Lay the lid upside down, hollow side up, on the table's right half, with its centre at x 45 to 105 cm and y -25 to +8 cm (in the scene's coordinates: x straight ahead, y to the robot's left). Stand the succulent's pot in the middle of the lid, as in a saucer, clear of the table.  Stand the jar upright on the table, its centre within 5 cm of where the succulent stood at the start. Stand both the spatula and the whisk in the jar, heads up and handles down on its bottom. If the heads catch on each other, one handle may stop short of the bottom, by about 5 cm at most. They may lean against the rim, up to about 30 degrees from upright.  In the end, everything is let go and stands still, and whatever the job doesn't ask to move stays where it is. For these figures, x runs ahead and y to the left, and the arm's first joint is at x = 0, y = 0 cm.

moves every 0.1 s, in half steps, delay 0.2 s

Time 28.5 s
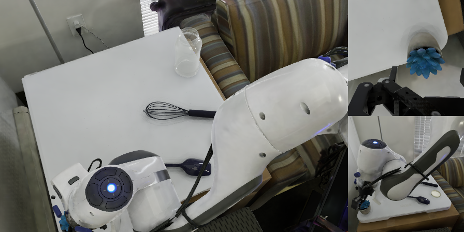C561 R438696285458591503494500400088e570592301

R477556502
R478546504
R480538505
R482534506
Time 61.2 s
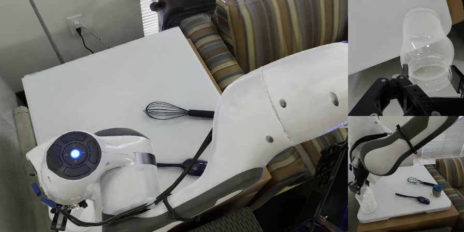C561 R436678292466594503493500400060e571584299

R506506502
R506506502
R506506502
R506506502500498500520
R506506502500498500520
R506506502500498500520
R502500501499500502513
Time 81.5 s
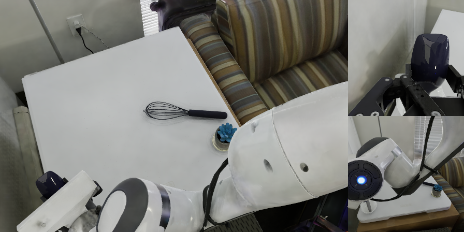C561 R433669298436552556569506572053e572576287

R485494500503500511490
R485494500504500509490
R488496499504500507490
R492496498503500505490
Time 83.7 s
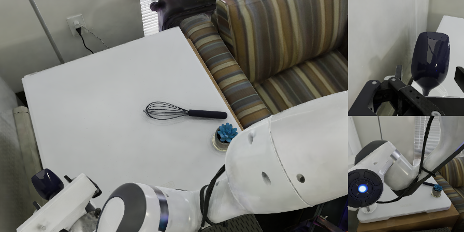C561 R431668298434548558568507573076e572578285

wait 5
R510490492
R519480484
R534464474498502499500
R546450467496506501500
R554446467491514502512
R559446472487520503512
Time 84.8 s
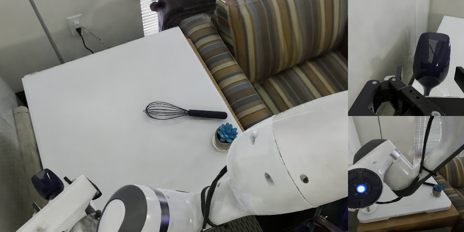C561 R432665295433547557568508573076e573575284

R559462489481532503510
R555476502476538504500
R554492516474544505500
R551502526472546505500
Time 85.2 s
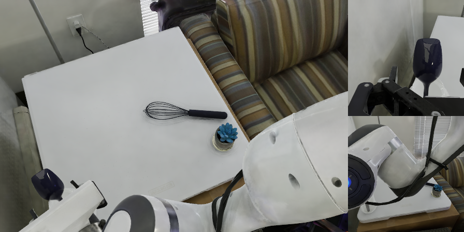C561 R436659292437549561574515565088e575570283

R553508535469548506500
R553510543469548506500
R552512551467548508500
R553514558467548508500
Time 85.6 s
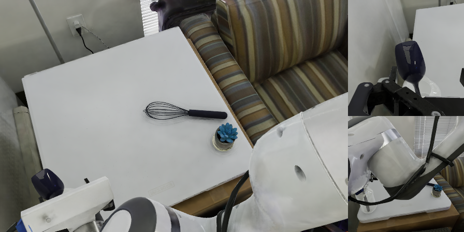C561 R442658296449554567586525545088e576568283

R556516563467548508500
R559518566467548508500
R562522569467548508500
R566524570467548508500
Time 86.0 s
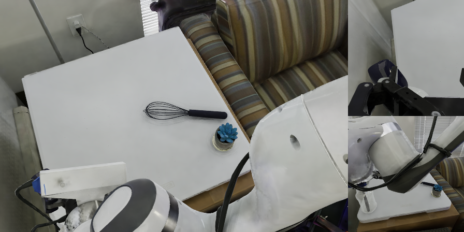C561 R448660306463562569592534519088e577567287

R554518546476534506500
R554518546476534504500
R558520545474536505500
R551516534476530504500
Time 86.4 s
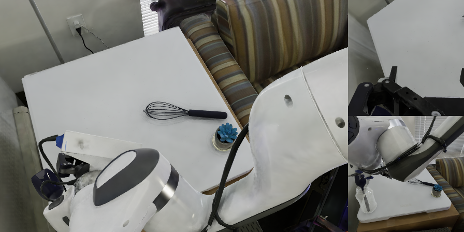C561 R454664318474569568592540495088e577566292

R552518545476532504500
R555522550474534505500
R549518540476530506500
R550522545475530508500
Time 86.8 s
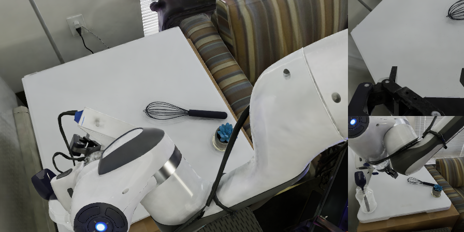C561 R461667327484575564587541474088e579565297

R551524549473532509500
R544522537475528508500
R544524543473530509500
R546528545471534509500
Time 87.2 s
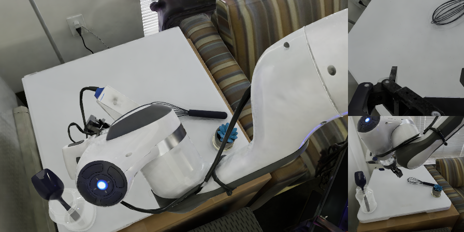C561 R468671337491580559581541457088e580565302

R538522535475528510500
R540526542475530510500
R542532544472534511500
R533526532475528510500
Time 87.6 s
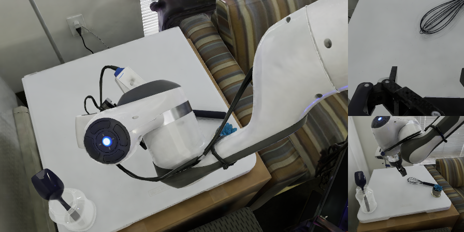C561 R473674345497585553573539443088e582565307

R533532538472532511500
R532538542472536513500
R524532527477528510500
R523538531474530512500
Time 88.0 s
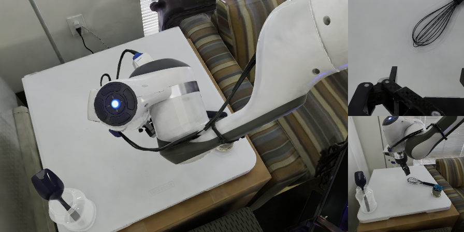C561 R479678353502589545561535429088e584565312

R524544533472536513500
R523550537467542514500
R523554546467546516500
R515554543466546518500
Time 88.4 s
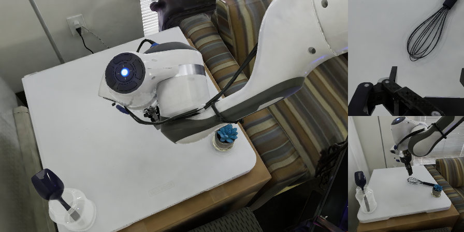C561 R485683360505593535547529416088e586566318

R505550536469544516500
R494538523474534514500
R486534515475532514500
R481532507478530513500e495534519
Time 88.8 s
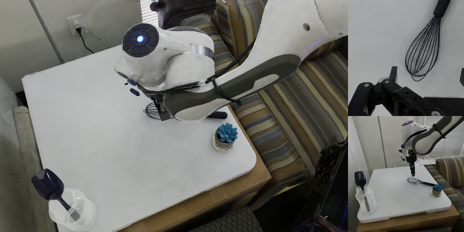C561 R491690368507597521526519405088e588569325

R480530505480528513500e495532517
R480524507484522512500
R481522509487520511500
R483522510487520511500
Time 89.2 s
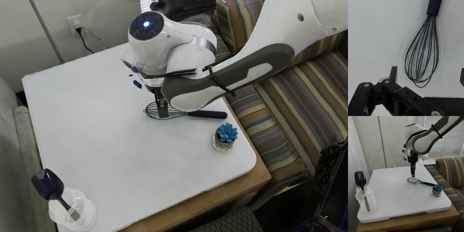C561 R492694369506599511512510401088e589572328

R483522508485522510500
R481520507487518511500
R480518505487518509500
R479516503489516510500
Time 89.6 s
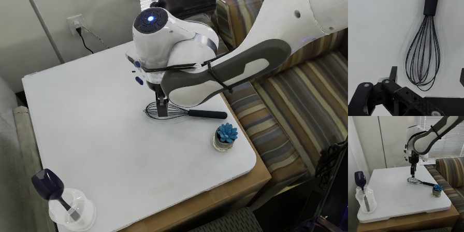C561 R493696370505600506503506400088e589574330

R477512500489512510500
R477508500492508508500
R477506500494506509500
R477504500494504507500
